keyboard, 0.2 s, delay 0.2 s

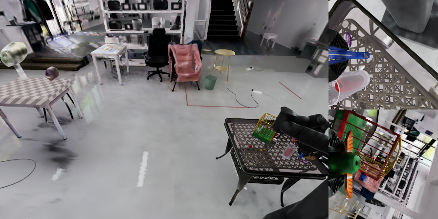R 1093 925 859, -45 -4 89, 80 -46 38, 35. L 1021 922 714, 20 97 11, -62 4 78, 17. Camera 1055, 0 59 81, 100 0 0

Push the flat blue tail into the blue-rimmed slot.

R> x35 L> d3 r12 w11 i1 q7 l3 x17
